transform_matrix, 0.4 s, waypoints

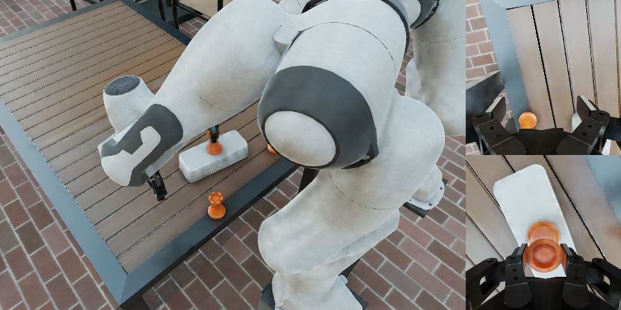R 494 64 140, 0 -1 -100, -79 62 0, 39. L 425 345 211, 0 0 -100, 97 -26 0, 85. Camera -70 570 937, 44 -47 -77, -73 -68 0
right matrix: -0.619 -0.785 -0.001 0.494 -0.785 0.619 -0.006 0.064 0.005 -0.003 -1.000 0.140; gripper: 0.039
left matrix: 0.262 0.965 -0.003 0.425 0.965 -0.262 0.002 0.345 0.001 -0.003 -1.000 0.211; gripper: 0.085

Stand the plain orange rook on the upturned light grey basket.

right matrix: -0.619 -0.786 -0.001 0.494 -0.786 0.619 -0.003 0.064 0.003 -0.001 -1.000 0.140; gripper: 0.007
left matrix: 0.262 0.965 -0.003 0.425 0.965 -0.262 0.002 0.345 0.001 -0.004 -1.000 0.211; gripper: 0.083
